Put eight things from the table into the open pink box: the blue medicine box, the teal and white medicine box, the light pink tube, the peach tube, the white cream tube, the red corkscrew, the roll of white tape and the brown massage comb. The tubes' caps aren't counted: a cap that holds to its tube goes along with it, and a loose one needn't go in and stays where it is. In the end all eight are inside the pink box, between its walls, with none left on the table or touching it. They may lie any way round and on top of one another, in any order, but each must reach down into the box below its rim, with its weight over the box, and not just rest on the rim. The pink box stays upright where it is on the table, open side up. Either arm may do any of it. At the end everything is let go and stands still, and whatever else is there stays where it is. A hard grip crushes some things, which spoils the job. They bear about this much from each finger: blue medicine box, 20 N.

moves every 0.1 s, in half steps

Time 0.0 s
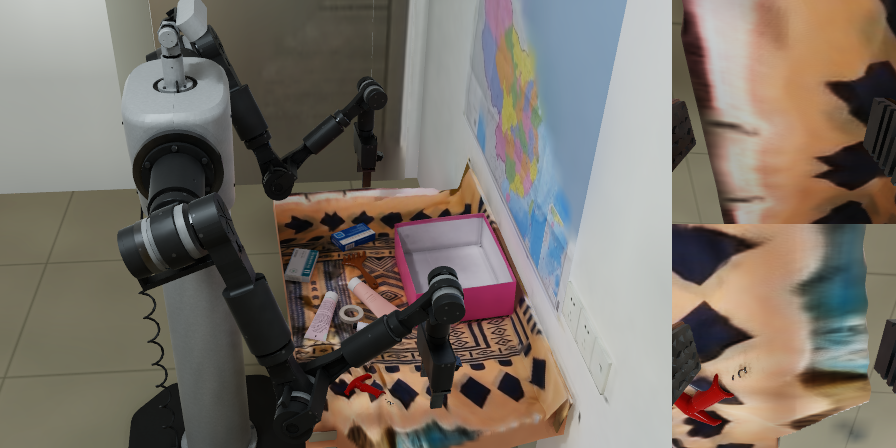C535 R548808539500600502516502401080e484788521 L517809753498600499516500401080e458785718

R484504510502508502471
R473504518503518505471
R448512537506544511486
R430520552510568518500
R418524563511578524500
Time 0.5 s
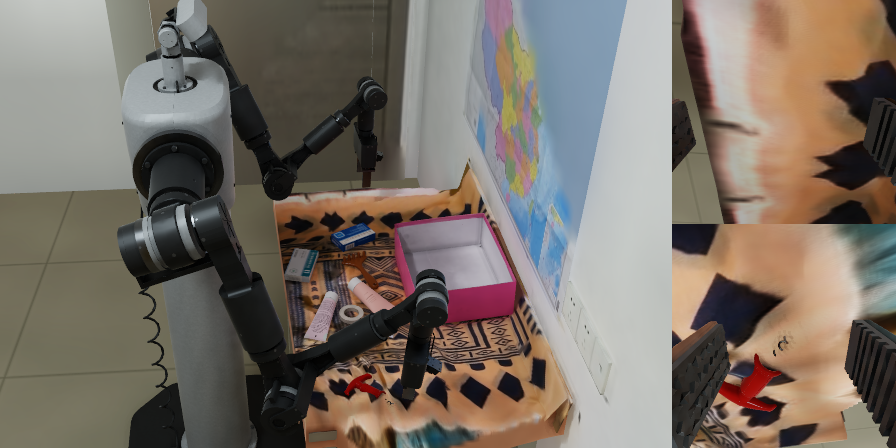C535 R537811545493600506482505402053e477792531 L517809753498600499516500401080e458785718

R416524563510584530500e446518591
R425524558507564523500e447514571
R432526551503546519500
R459526532503522510500
R486524516
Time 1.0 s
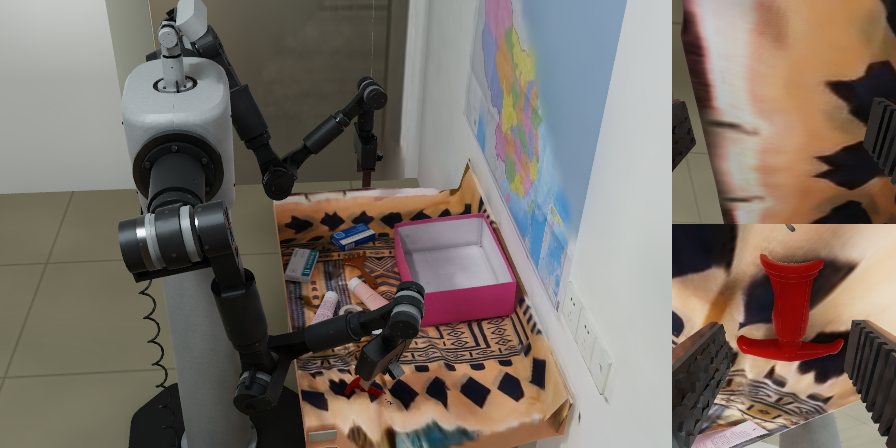C535 R518819558479596517434500424053e464796549 L517809753498600499516500401080e458785718

R497512504
Re501502490
R504498501e503502490
R505498497
R504496501
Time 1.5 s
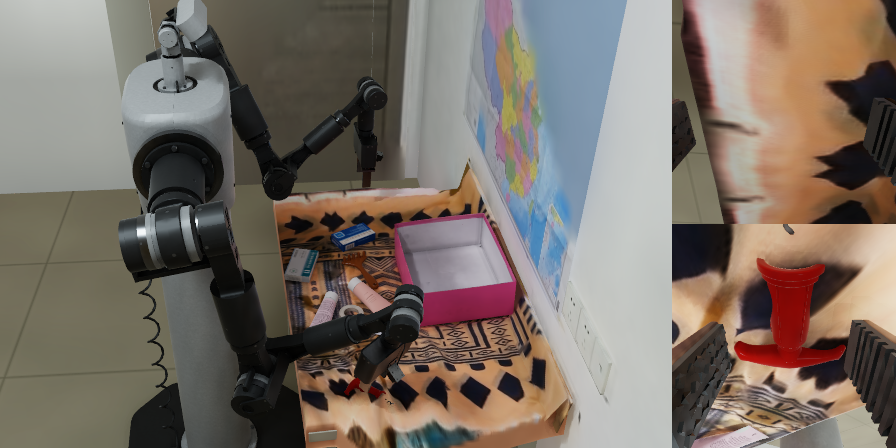C535 R518820558479596518434500425053e462797548 L517809753498600499516500401080e458785718

R504496501
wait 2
R502508498500502500500
R503518494
R496528497500504500500
R493534503
R491530505e480508487
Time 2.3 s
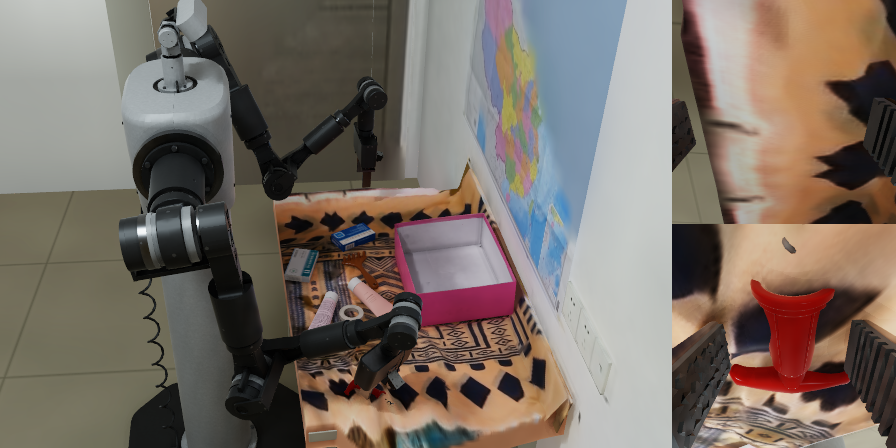C535 R519825558481596518433500426053e460798548 L517809753498600499516500401080e458785718

R491524505e484508484
R496516499
R496510501
R498504500500500500460
R498502500500500500460
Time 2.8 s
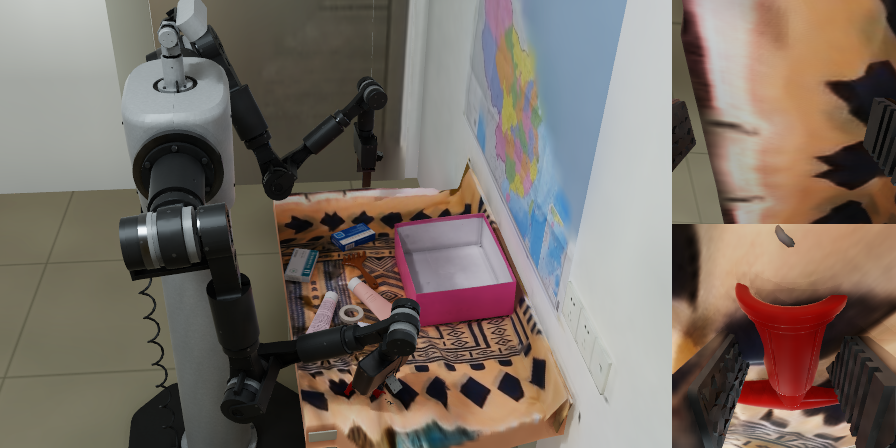C535 R518828558480596518433500426031e457799547 L517809753498600499516500401080e458785718

R500500500500500500465
R500500500500500500475
R500500500500500500475
R500500500500500500475
R500488500
R500476500
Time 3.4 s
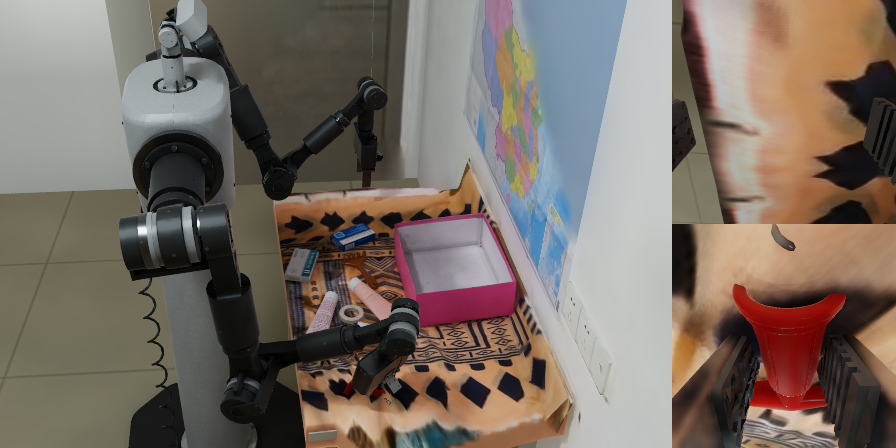C535 R517828558480596518433500426027e457799547 L517809753498600499516500401080e458785718

R507452507e528492490
R512432512e542488492
R518444513501502496490
R520462517
R510482512
